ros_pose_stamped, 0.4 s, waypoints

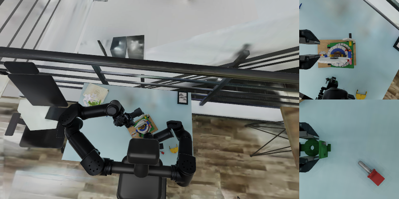R 137 -31 12, 0 0 -100, -98 -18 -1, 36. L 302 107 359, 16 -21 -96, -83 -55 -2, 23. Camera 72 -22 1427, 37 1 -93, 8 -100 2
right_pose: {position: {x: 0.1367, y: -0.0311, z: 0.0122}, orientation: {x: -0.769, y: 0.639, z: -0.001, w: 0.002}}
right_gripper: {position: 0.0364}
left_pose: {position: {x: 0.3019, y: 0.1066, z: 0.3590}, orientation: {x: 0.872, y: -0.470, z: 0.123, w: 0.057}}
left_gripper: {position: 0.0227}

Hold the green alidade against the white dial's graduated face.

right_pose: {position: {x: 0.1362, y: -0.0319, z: 0.0182}, orientation: {x: -0.769, y: 0.639, z: -0.002, w: 0.002}}
right_gripper: {position: 0.0000}
left_pose: {position: {x: 0.3018, y: 0.1064, z: 0.3590}, orientation: {x: 0.872, y: -0.470, z: 0.123, w: 0.057}}
left_gripper: {position: 0.0240}
